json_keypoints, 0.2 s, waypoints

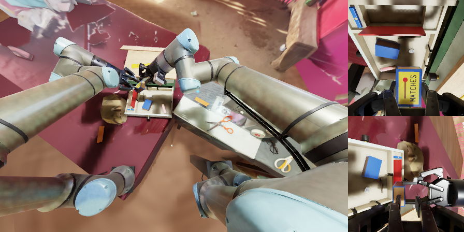R 530 146 224, 6 71 -70, 6 70 71, 30. L 535 197 170, -5 -70 -71, 100 -8 0, 48. Camera 180 -2 680, 30 -3 -95, -3 -100 2
{"right": {"points": [523.1, 61.3, 308.2, 528.4, 128.9, 206.2, 531.2, 163.7, 241.4]}, "left": {"points": [541.8, 281.3, 255.1, 569.3, 193.9, 170.3, 501.2, 199.4, 170.1]}}

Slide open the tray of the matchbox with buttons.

{"right": {"points": [524.5, 69.5, 298.2, 529.6, 137.1, 196.1, 532.5, 172.0, 231.5]}, "left": {"points": [542.2, 281.5, 253.1, 569.1, 194.0, 168.5, 501.6, 199.6, 168.3]}}
